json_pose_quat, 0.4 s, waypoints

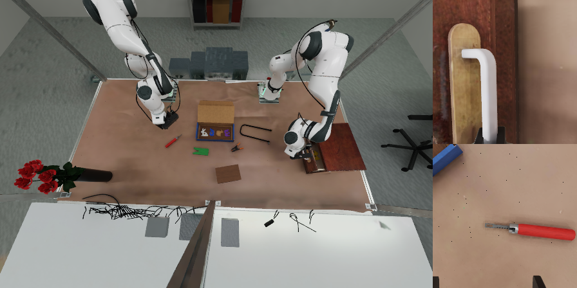R 431 -320 220, -1 0 -100, 77 -64 -1, 81. L 589 658 146, 0 65 -76, 3 -76 -65, 13. Camera 854 35 1063, -31 -2 -95, -2 100 -1
{"right": {"position": [0.431, -0.320, 0.220], "rotation": [0.004, -0.906, -0.423, 0.005], "gripper": 0.081}, "left": {"position": [0.589, 0.658, 0.146], "rotation": [0.349, -0.937, -0.017, -0.004], "gripper": 0.013}}

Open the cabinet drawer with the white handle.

{"right": {"position": [0.434, -0.320, 0.221], "rotation": [0.001, -0.910, -0.416, 0.001], "gripper": 0.080}, "left": {"position": [0.591, 0.573, 0.146], "rotation": [0.342, -0.939, -0.026, 0.012], "gripper": 0.000}}
